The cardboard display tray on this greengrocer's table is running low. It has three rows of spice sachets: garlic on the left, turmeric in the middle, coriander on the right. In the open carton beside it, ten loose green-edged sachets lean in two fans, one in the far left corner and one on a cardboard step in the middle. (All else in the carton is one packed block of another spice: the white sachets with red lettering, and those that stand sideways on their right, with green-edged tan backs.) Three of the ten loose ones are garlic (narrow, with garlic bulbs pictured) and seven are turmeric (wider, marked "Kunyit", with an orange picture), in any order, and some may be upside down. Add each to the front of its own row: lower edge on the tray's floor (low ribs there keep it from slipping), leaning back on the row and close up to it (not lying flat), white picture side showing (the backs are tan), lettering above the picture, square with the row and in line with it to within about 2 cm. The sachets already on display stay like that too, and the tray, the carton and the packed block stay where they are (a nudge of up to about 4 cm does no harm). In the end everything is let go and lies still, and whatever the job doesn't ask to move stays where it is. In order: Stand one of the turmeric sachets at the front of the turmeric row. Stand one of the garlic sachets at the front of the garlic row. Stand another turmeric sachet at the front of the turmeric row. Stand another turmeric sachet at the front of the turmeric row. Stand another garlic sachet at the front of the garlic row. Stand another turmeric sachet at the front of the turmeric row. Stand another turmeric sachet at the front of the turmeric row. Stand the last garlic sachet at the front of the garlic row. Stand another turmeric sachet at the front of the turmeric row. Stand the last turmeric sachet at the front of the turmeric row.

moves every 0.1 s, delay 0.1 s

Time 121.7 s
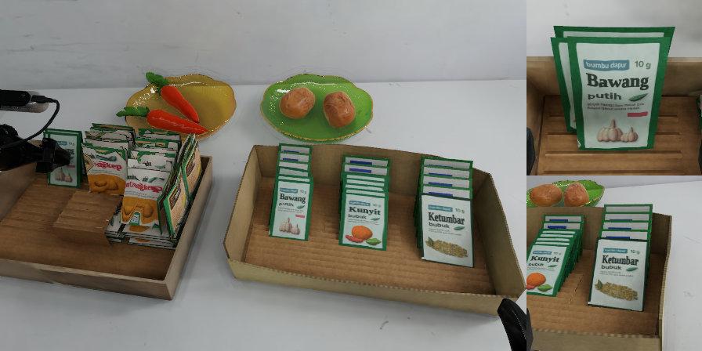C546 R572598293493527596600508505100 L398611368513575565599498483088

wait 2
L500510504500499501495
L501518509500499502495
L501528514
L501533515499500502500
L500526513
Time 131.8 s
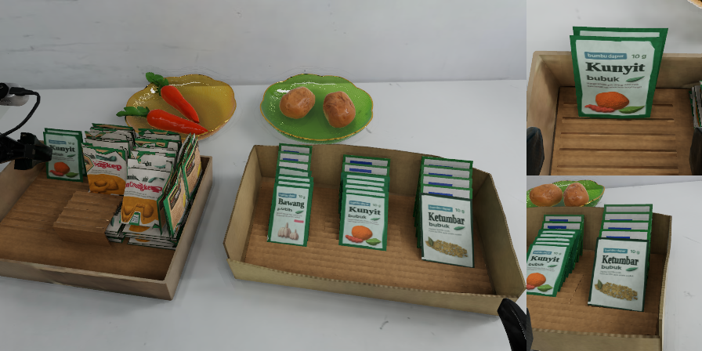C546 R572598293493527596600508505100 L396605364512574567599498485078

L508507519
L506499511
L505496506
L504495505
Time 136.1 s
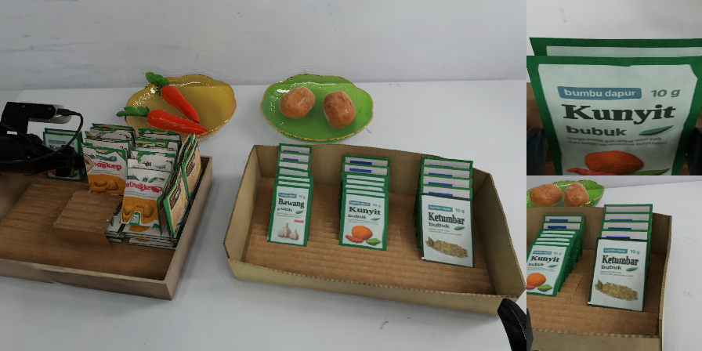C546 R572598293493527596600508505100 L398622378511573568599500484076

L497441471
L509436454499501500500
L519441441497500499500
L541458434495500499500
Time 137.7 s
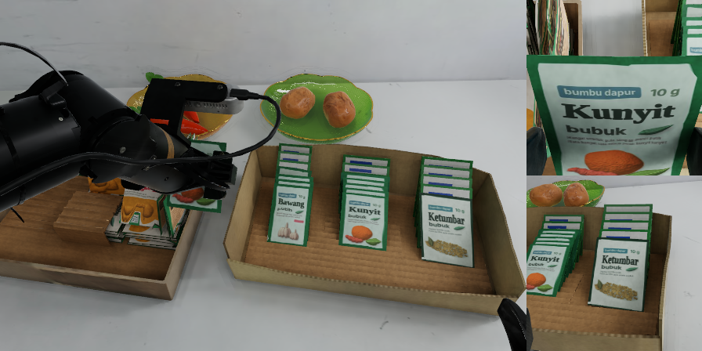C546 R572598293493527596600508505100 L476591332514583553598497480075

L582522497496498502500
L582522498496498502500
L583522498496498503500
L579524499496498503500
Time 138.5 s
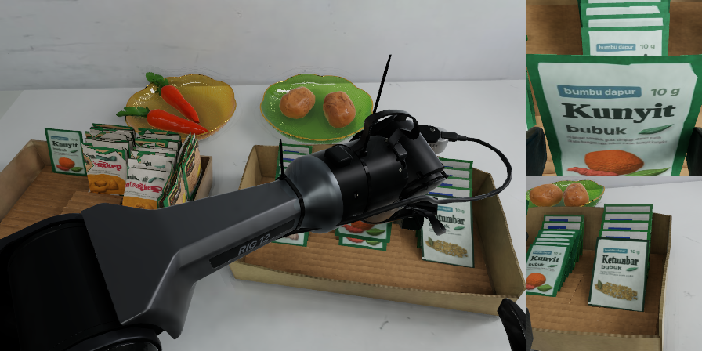C546 R572598293493527596600508505100 L532609332512588546598497479075

L505541522
L498529518
L497518515
L498507510
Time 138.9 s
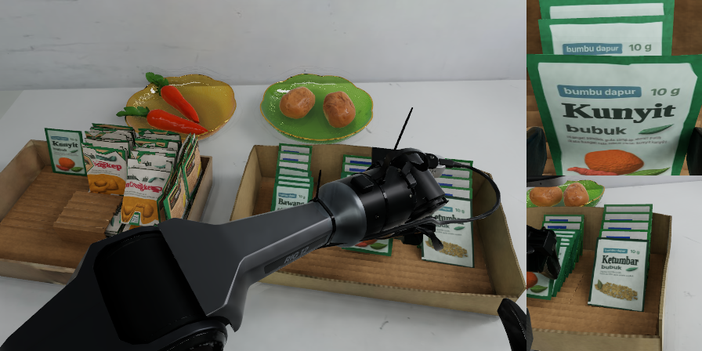C546 R572598293493527596600508505100 L535622336510589544598499480075

L497502507
L495501506
L494501506
L494501506
L494501506
L494501506
L494501506
L495501505
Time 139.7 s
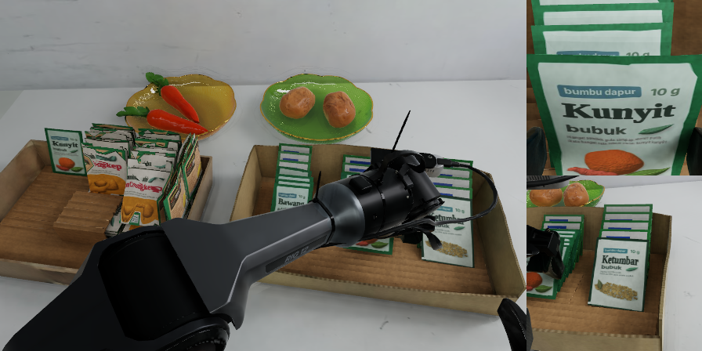C546 R572598293493527596600508505100 L536623337511589545598498480075

L495501504
L496501503
L496501503
L496501504
L495501504
L495501503
L496501504
L496501504
L496500504
L496500504
L496500504
L496500504
L496500504
L496500504
L496500504
L496500503
L497500502
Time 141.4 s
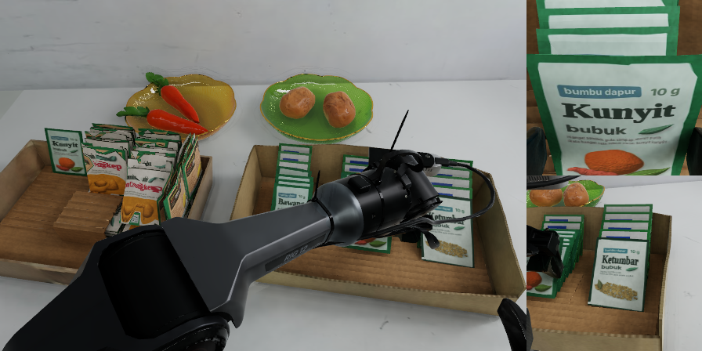C546 R572598293493527596600508505100 L535623337511589545598498481075

L498501501
hold
hold
L499501500500500501514
L499501499500500501514
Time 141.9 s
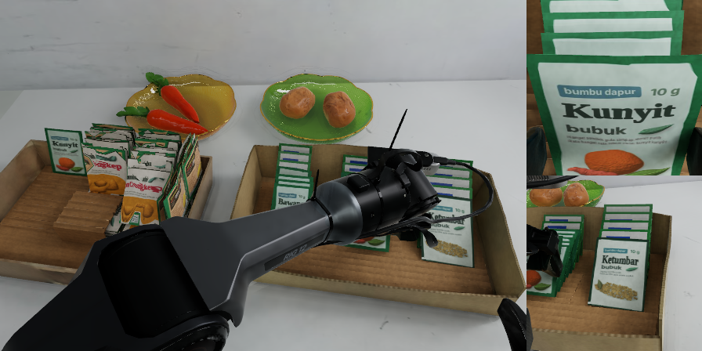C546 R572598293493527596600508505100 L535623338510588545598498481077

L499501499500500501509
hold
hold
hold
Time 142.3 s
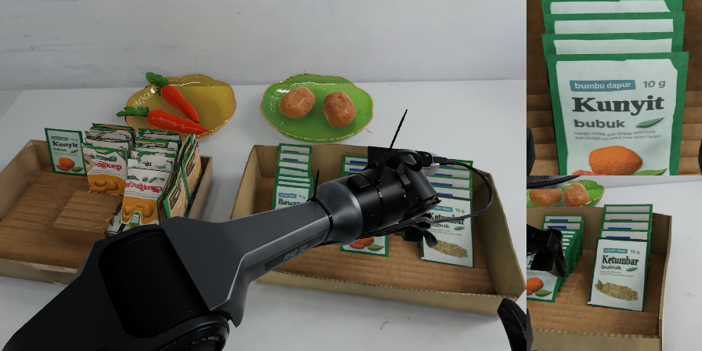C546 R572598293493527596600508505100 L535623338510588546598499481088

L499490493
L499479487
L489459477
L482441467
L461436466
L443440471502500499500
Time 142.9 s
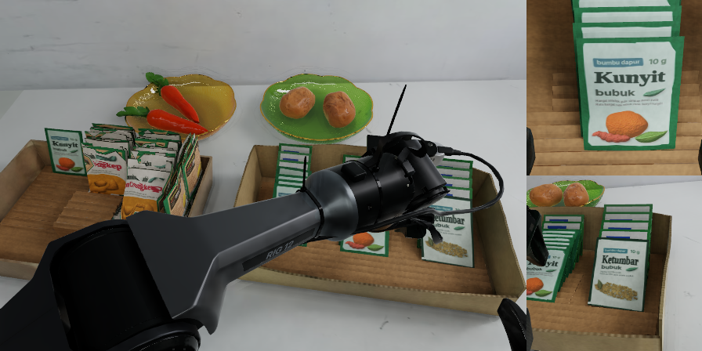C546 R572598293493527596600508505100 L531612332509589546598500481088

L423458485503500499500
L413472499505500498500
L408481510507500498500
L407485513508500498500
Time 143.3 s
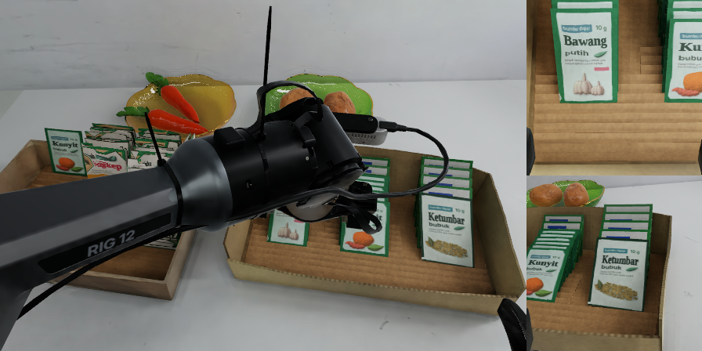C546 R572598293493527596600508505100 L505598327509587548599499483088

L408485512509501498500
L409485511509501498500
L409487511508501498500
L410489511508501498500
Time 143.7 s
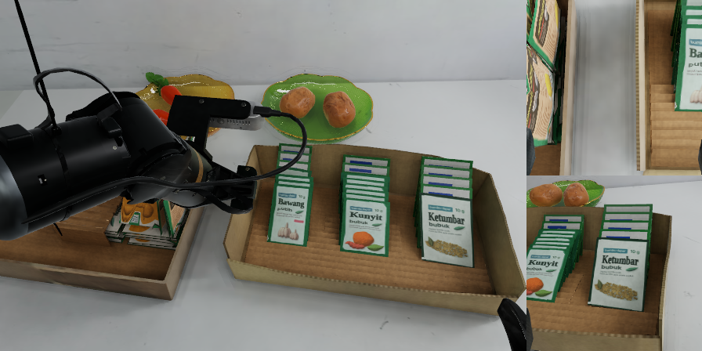C546 R572598293493527596600508505100 L473594331509583555599500484088

L411492512508502498500
L411493513509502498500
L413495521509502498500
L415497529510501498500
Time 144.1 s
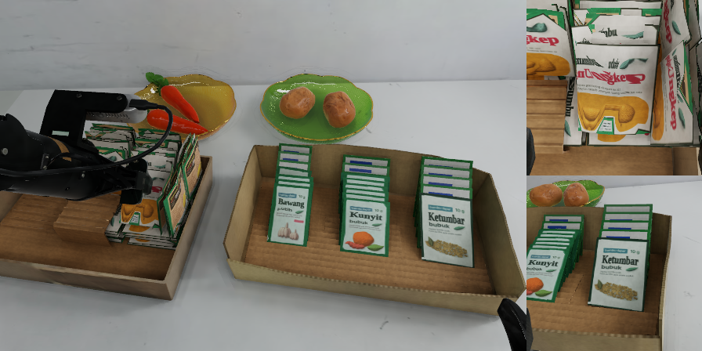C546 R572598293493527596600508505100 L441593335510580559599498485088

L419501541509501499500
L421504551508501499500
L426507559507501500500
L431512562506501499500
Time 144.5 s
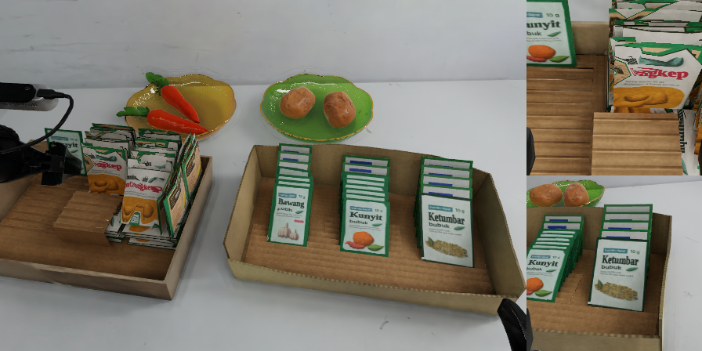C546 R572598293493527596600508505100 L413595348511575565599498485088

L455522560505502499500
L477531558504502499500
L495528545503501499500
L503520535
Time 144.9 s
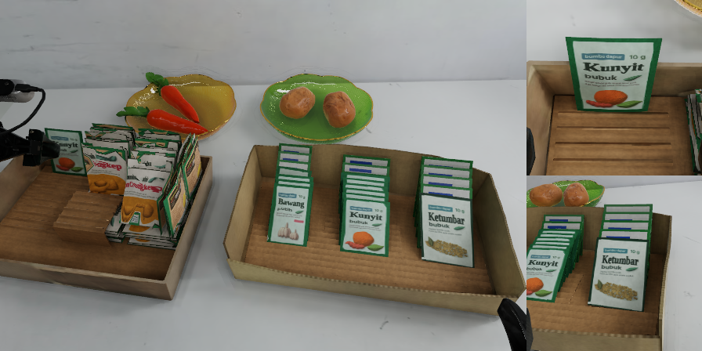C546 R572598293493527596600508505100 L397605366512573567599498484088

L505506522
L504498513
L502494508
L501494506
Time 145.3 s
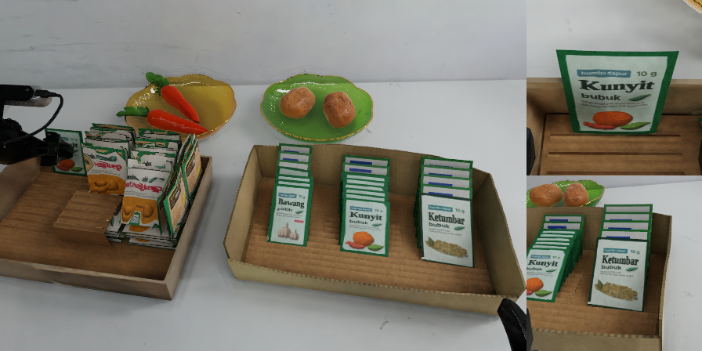C546 R572598293493527596600508505100 L398610372512573567599498484088

L502494506
L502494506
L502494506
L502494506
L502494506
L502495505
L502495505
L502495505
L502495505
L502495505
L502495505
L502496505
L501497503
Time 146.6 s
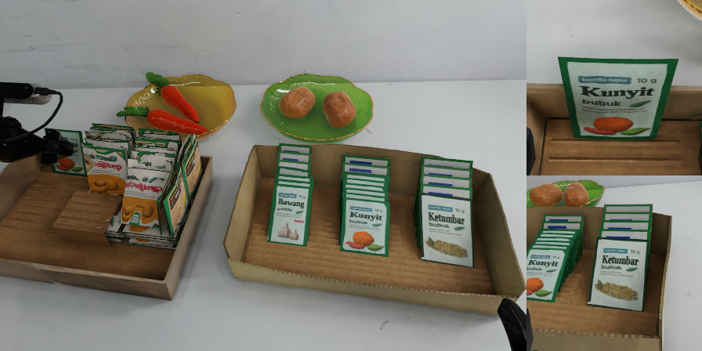C546 R572598293493527596600508505100 L398609373512572568599498485088

L500498502
hold
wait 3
L501509505
L502519509500500501500
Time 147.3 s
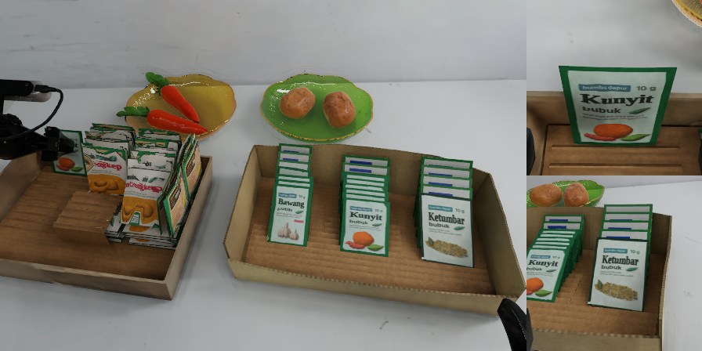C546 R572598293493527596600508505100 L398609374512571569599498485088

L502528514
L502532517500500502500
L501526515
L500518512
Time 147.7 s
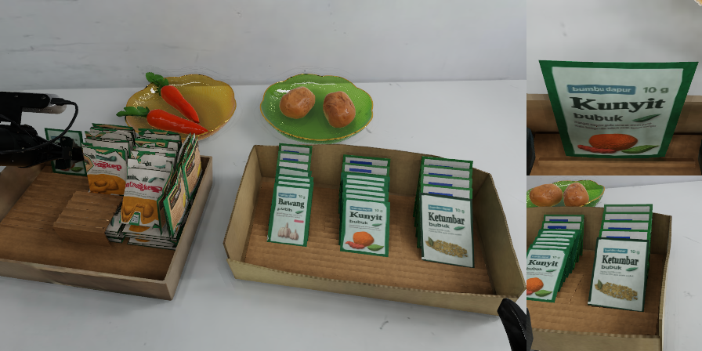C546 R572598293493527596600508505100 L399618378512572568599499484088

L499508507
L499502503
hold
hold
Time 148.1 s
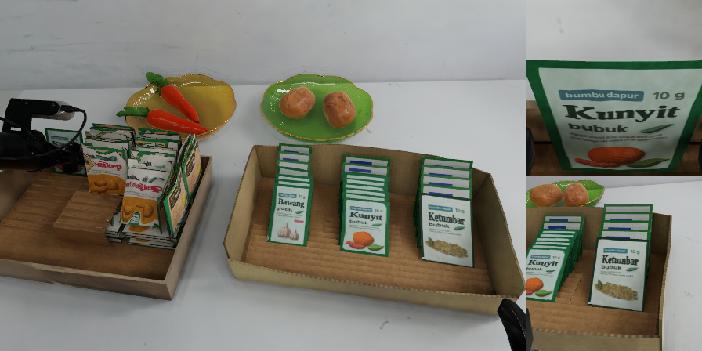C546 R572598293493527596600508505100 L399622380511572569599500484088

hold
hold
L500499500500500500482
L500499500500500500482
